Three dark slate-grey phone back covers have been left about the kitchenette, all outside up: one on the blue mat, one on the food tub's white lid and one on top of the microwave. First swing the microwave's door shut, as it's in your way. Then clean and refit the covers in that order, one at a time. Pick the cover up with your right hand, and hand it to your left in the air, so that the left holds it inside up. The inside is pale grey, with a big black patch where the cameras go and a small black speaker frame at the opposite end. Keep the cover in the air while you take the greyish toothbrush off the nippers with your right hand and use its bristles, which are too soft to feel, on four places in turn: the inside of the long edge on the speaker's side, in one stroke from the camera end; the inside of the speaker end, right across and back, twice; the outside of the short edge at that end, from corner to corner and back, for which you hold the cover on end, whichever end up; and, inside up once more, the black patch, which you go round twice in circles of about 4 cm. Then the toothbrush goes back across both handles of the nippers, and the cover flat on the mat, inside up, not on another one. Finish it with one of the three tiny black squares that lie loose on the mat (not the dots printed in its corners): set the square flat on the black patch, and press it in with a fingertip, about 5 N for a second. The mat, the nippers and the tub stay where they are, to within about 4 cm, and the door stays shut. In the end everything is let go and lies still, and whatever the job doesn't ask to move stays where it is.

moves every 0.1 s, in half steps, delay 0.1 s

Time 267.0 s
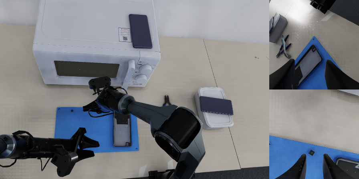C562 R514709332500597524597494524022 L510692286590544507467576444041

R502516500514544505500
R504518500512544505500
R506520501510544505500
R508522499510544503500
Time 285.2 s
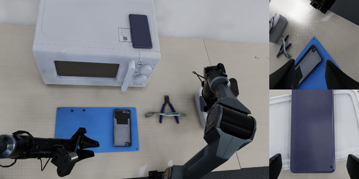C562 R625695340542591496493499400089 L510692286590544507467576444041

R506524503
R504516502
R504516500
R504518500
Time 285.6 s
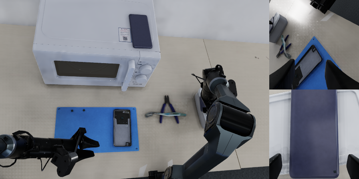C562 R625698340542591497493500400089 L510692286590544507467576444041

R504520500
R504516500
R502510500
R500506500
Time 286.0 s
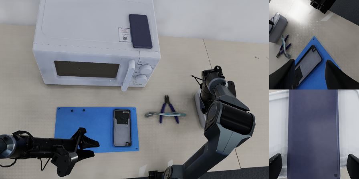C562 R626700340542591497493500400089 L510692286590544507467576444041

R500506500
R500506500
R500504500
hold
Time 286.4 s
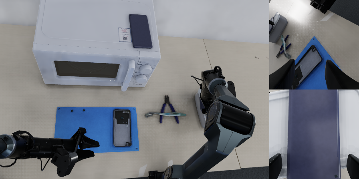C562 R626700340542591497494500400089 L510692286590544507467576444041

hold
hold
hold
hold
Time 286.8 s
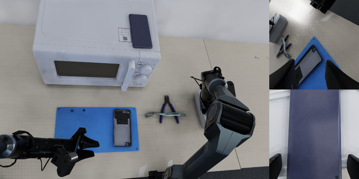C562 R626701340542591498495500400089 L510692286590544507467576444041

hold
R500500500500500500460 L503490508490496497491
R500500500500500500460 L506478517483494492491
R500490500500500500460 L509462529471490487494
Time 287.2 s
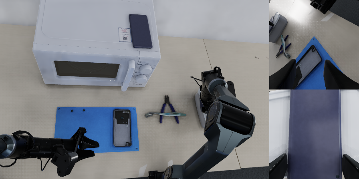C562 R626701340542591498495500400074 L510692286590544507468575442035

R498482500500500498460 L512450539465488484500
R488458499500494496460 L514440544460488482500
R478436498503490494490 L515436546455488483500
R458430496505478490490 L515434546453488483500
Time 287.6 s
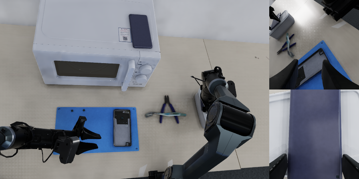C562 R625698340543590499496501400074 L511686292592538505477564426032

R443438492507470487490 L515434546453488483500
R431448489510462485490 L513434546453488483500
R426452493512460483490 L513432546453486483500
R426454498516458484490 L511432545453488483500
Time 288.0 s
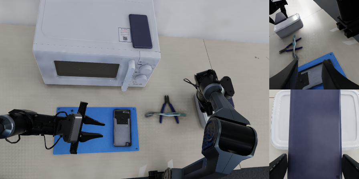C562 R618689338548587508510503401074 L514678299595533503487546412032

R426452500518458484490 L509432545453488485500
R426452498520458484490 L507430547453488485500
R424452496520458484490 L505432547453488485500
R426454496520458484490 L507430549453488485500
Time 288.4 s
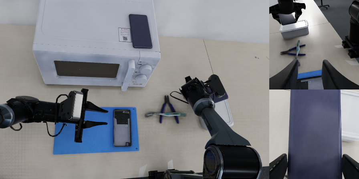C562 R604681337552580529538509408074 L516667308597525503498519402032

R426452496520456484490 L507430549453488485500
R426452494520456484490 L511430549453490485500
R426452494520456484490 L513432548453490487500
R428454493520458484490 L517436546453490487500
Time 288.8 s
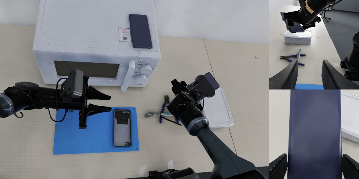C562 R591675336547572551562514423074 L517656316598518504505493400032

R433454489520460484490 L519442546451488487500
R437454488520462484490 L520444544451488487500
R439454488520462484490 L520446544451488487500
R439456486522460484490 L517446546451488487500
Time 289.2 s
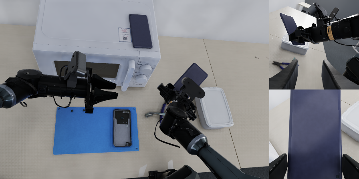C562 R578668335537562569580516443074 L520646322599512505509467406032

R439456486522460484490 L517450546451488487500
R439454486522462484490 L514458542459488490500
R439454486524462484490 L510466535465490492500
R439452486524462484490 L505480527479492494500
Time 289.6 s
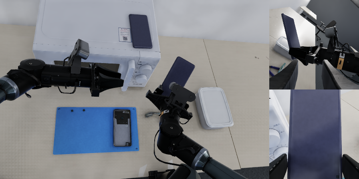C562 R566662332522551583593514467074 L523638328599508507511444418032

R439452486524462486490 L504490519488494497500
R439452486524462486490 L503496512496494500500
R443456486524464486490 L501496512
R463466490517476488490 L501496512
